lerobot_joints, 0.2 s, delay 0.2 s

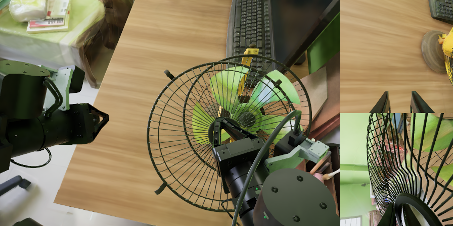R joints 33 39 48 -25 10 82, 252 -103 321, 89 37 -29, -19 -28 -94, 9. L joints -15 56 61 -52 8 -29, 259 133 246, 60 -31 -74, 3 -91 41, 22. Camera 77 -49 674, 46 9 -88, 19 -98 0
{"right_j1.pos": 32.6, "right_j2.pos": 39.5, "right_j3.pos": 48.0, "right_j4.pos": -25.1, "right_j5.pos": 9.6, "right_j6.pos": 81.8, "right_grip.pos": 9, "left_j1.pos": -15.4, "left_j2.pos": 56.4, "left_j3.pos": 60.7, "left_j4.pos": -52.3, "left_j5.pos": 8.1, "left_j6.pos": -28.8, "left_grip.pos": 22}

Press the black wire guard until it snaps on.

{"right_j1.pos": 24.1, "right_j2.pos": 34.5, "right_j3.pos": 33.0, "right_j4.pos": -1.5, "right_j5.pos": 18.4, "right_j6.pos": 88.6, "right_grip.pos": 0, "left_j1.pos": -38.1, "left_j2.pos": 51.7, "left_j3.pos": 38.6, "left_j4.pos": -17.9, "left_j5.pos": -2.3, "left_j6.pos": -55.5, "left_grip.pos": 0}
